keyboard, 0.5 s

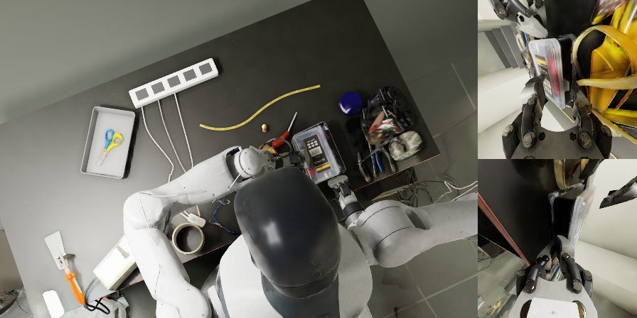R 291 1783 284, -32 46 83, -16 -89 43, 0. L 189 1749 331, 75 65 16, -63 76 -14, 45. Camera 1800, 0 98 19, 100 0 0

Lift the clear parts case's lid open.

R> f1 L> d11 r48 w3
